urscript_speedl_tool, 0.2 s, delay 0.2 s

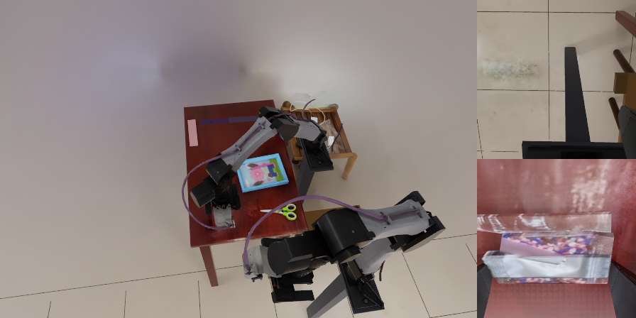R -67 1064 555, 0 100 1, -98 0 -17, 72. L 110 780 194, -43 90 -8, -14 2 99, 86. Camera 1076, 0 82 57, 100 0 0

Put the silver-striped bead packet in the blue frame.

speedl(in_tool([-0.003, -0.006, -0.090, 0.02, -0.01, 0.00]), a=5) # right
rq_move(57) # right
speedl(in_tool([0.000, 0.000, 0.000, 0.00, 0.00, 0.00]), a=5) # left
rq_move(1) # left
